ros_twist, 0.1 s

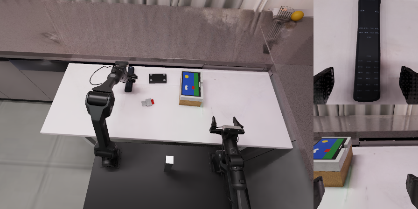R 182 -288 169, 99 1 -16, 1 -100 -2, 100. L 469 262 87, 49 2 -87, 4 -100 0, 80. Camera -181 37 947, 48 2 -88, 5 -100 0

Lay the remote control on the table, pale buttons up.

right_twist: {linear: {x: 0.000, y: 0.000, z: 0.000}, angular: {x: 0.00, y: 0.00, z: 0.00}}
right_gripper: {position: 0.100}
left_twist: {linear: {x: 0.060, y: 0.001, z: -0.101}, angular: {x: 0.00, y: 0.00, z: 0.00}}
left_gripper: {position: 0.079}
